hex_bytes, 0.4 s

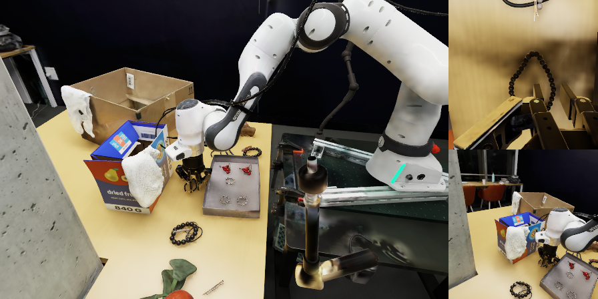R -112 670 718, 0 100 0, 98 0 -18, 26. Camera 683, 0 57 82, 100 0 0

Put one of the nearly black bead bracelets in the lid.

8017F280180E8077F6FFF
